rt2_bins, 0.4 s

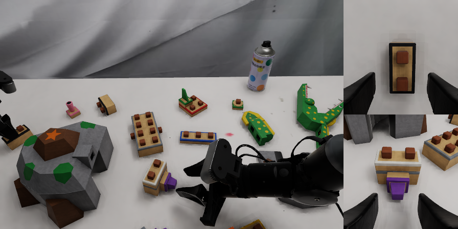R 283 -25 40, 30 82 -49, 94 -34 1, 43. L 439 440 57, 14 -10 -98, -61 -79 -1, 57. Camera 27 -15 471, 73 4 -68, 0 -100 -5

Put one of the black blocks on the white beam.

0 128 128 128 128 128 128 142 132 124 114 128 126 128 113
